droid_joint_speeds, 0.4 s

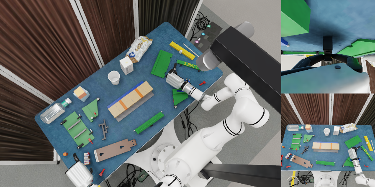R joints 24 -105 5 -66 -72 70 -91, 423 -313 30, 47 -63 -62, 80 60 0, 15, tips -10 80 127, -8 120 133, -15 88 81, -33 87 76, -52 92 73. L joints -2 -67 -3 -94 85 89 16, 321 432 187, 53 -15 -84, 85 10 52, 103, tips -8 39 137, -9 158 146, 6 89 89, 23 90 84, 42 97 82. Camera 139 207 1201, 26 -21 -94, -64 -77 0

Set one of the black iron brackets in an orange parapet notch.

[0.00, 0.13, 0.03, -0.25, 0.05, 0.01, -0.14, 1.00, 0.000, 0.000, 0.000, 0.000, 0.000, 0.000, 0.000, 0.000, 0.000, 0.000, 0.000, 0.000, 0.000, 0.000, 0.000, 0.00, 0.00, 0.00, 0.00, 0.00, 0.00, 0.00, 0.00, 0.000, 0.000, 0.000, 0.000, 0.000, 0.000, 0.000, 0.000, 0.000, 0.000, 0.000, 0.000, 0.000, 0.000, 0.000]
